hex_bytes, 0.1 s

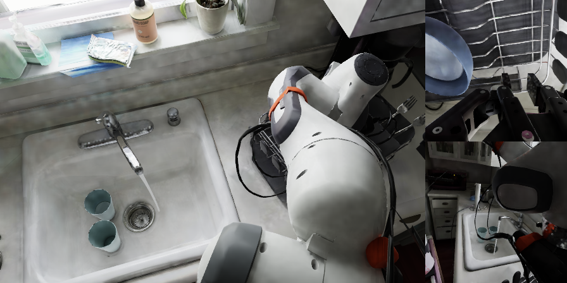R 247 775 506, -10 95 30, -93 1 -36, 26. Camera 993, 0 87 49, 100 0 0

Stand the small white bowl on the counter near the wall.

8006EA8487FC8007F8B76
